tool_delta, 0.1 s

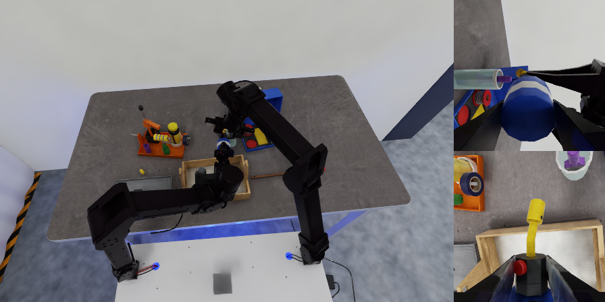R -15 682 513, -31 94 14, 95 31 -4, 29. L -15 677 454, -3 16 99, 6 -98 17, 45. Camera 881, 0 83 55, 100 1 0

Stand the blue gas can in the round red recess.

R499499500501499500471 L501501494500500478455
